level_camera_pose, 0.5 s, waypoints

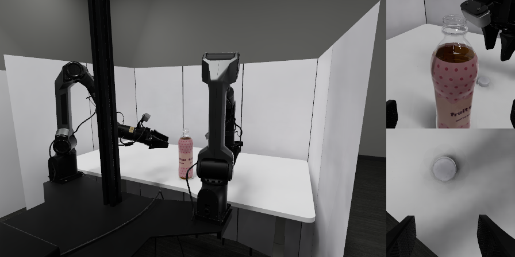R 129 290 831, 1 100 -4, 88 1 47, 54. L -117 224 914, 96 27 11, 11 0 -99, 98. Camera 389, 0 18 98, 100 0 0
R532572458501600496588501547054 L471556479596527511511500401098

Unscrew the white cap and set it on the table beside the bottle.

R532571458500600498588501547054 L470556478596527511511500401099
